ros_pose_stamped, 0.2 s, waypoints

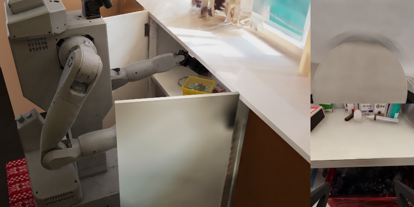R 444 -252 535, 93 -2 -37, -3 -100 -2, 88. L 774 166 596, 79 12 -60, 14 -99 -1, 66. Camera -210 -1429 1613, 32 76 -56, 92 -39 0
right_pose: {position: {x: 0.4443, y: -0.2520, z: 0.5349}, orientation: {x: -0.826, y: 0.017, z: -0.563, w: 0.002}}
right_gripper: {position: 0.0881}
left_pose: {position: {x: 0.7737, y: 0.1663, z: 0.5958}, orientation: {x: -0.894, y: -0.062, z: -0.443, w: 0.036}}
left_gripper: {position: 0.0662}

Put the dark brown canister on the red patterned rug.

left_pose: {position: {x: 0.7693, y: 0.1656, z: 0.6080}, orientation: {x: -0.892, y: -0.066, z: -0.445, w: 0.037}}
left_gripper: {position: 0.0603}
